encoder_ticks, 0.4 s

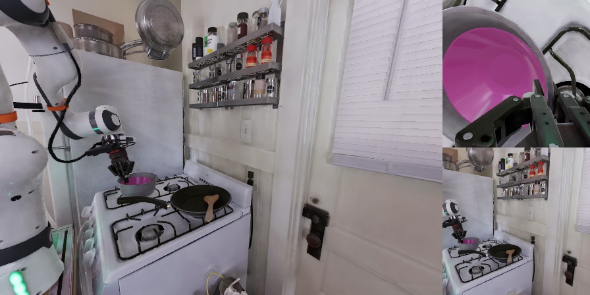R joints 25 -8 27 -152 -15 139 23, 276 279 139, 12 -22 -97, -61 75 -25, 11. Camera 151 -570 442, 63 76 -18, 77 -64 3
2327,1957,2358,317,1879,3624,2311,11

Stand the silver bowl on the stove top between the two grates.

2352,1902,2360,260,1924,3635,2306,0
